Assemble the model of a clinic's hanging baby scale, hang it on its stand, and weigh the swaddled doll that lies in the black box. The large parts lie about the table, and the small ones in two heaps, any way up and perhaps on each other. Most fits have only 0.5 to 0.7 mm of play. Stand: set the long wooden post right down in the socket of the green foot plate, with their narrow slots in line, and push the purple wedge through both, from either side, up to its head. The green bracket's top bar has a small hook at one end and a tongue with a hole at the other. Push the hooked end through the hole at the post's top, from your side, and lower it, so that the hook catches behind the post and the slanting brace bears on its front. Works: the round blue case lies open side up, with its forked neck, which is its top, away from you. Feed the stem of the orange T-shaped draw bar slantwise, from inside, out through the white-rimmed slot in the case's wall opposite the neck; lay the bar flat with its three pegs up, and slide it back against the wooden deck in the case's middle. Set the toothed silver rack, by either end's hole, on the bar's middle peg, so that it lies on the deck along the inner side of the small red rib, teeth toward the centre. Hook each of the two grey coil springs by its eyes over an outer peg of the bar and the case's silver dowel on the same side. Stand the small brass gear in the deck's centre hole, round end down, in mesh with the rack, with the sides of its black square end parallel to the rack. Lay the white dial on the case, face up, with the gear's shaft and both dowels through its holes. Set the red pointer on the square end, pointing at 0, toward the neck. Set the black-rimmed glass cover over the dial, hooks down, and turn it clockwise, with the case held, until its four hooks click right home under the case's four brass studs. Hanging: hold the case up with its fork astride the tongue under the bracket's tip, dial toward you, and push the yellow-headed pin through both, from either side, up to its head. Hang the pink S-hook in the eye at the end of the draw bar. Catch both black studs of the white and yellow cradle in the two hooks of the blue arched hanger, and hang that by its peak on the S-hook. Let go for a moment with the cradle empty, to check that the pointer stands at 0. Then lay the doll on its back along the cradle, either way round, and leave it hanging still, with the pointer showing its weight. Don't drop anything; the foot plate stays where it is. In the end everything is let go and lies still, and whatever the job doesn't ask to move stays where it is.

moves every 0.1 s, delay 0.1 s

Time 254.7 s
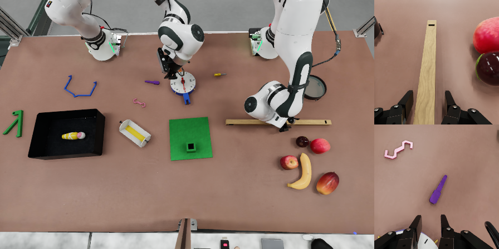C570 R462711400450586509474475593032e407581431 L635731334577563500499501400050e591590404

R481518500482526517500
R483518500483523516500e527520510 Le494500504
R487514499486517513500e524517514 Le493500504
R490510501489514510500
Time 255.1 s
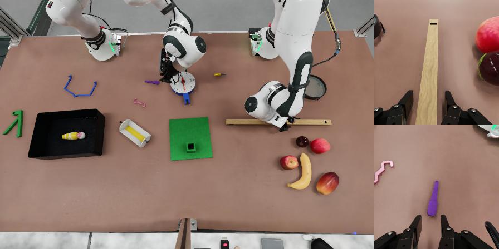C570 R457718399440579511502488599032e413587431 L635731335577564500500501400050e591590404

R494506506492512507500
R495504508494511506500
R495501507495509504500
R496501507496507503500
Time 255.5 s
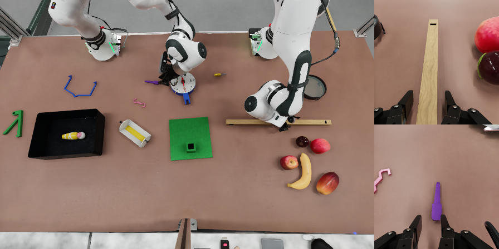C570 R454723398435576509511497599032e419591435 L634731335577564500499501400050e589590405

R497498508498506502500
R499497508499505501500e505501512
R499496507499505501500e503500510
R500495507500505501500
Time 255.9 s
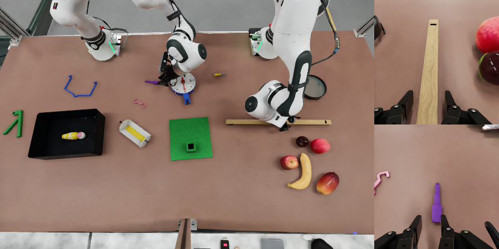C570 R453724399434575509513500599032e421592439 L635731335577564500499501400050e589590405

R500496508500504501500
R500496508501503500500
R499496506
R499496504
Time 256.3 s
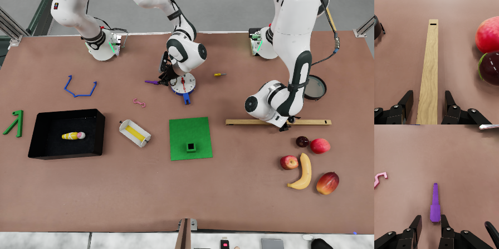C570 R454724400434575510515500599032e422592440 L635731335577564500499501400050e589590405

R499496503
R499497502
R500498501
hold
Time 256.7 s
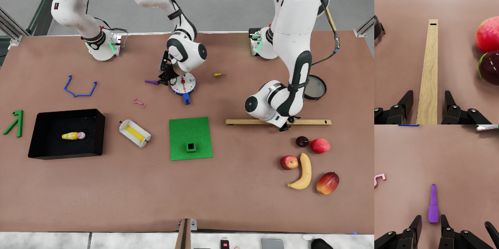C570 R453723400434574511516500599032e422592440 L635731335577564500499501400050e589590405

hold
hold
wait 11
L500500500500500500460
L500500500500500500460
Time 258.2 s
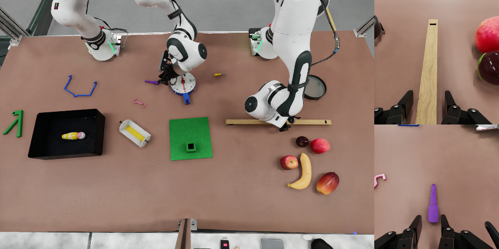C570 R454723400434574511516500599032e422592440 L635731335577564500499501400049e589590405

L500500501500500500460
L500500501500500500469
L500500501500500500474
L500500501500500500474
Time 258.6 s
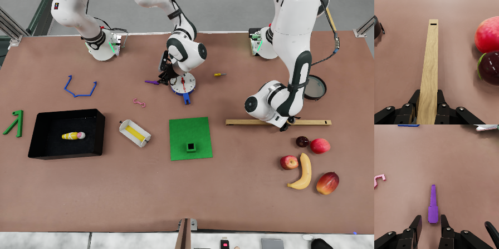C570 R453723400434574511516500599032e422592440 L635731335577564500499501400027e589590405

L500500501500500500474
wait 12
L500497501
L500494501
L500485501
L500477501
L495462499500500503490
L490448498500500505490
L478435495499500512490
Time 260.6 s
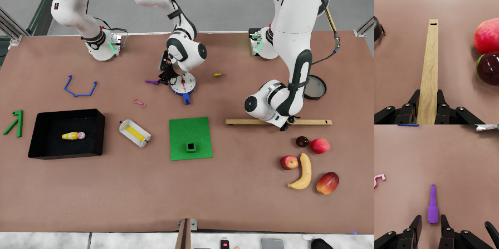C570 R453723401434574511516500599032e422592441 L634728334577564500499501400027e590588406

L467428495499499518490
L451425493499499524490
L440425492498499528490
L430430489498500529490
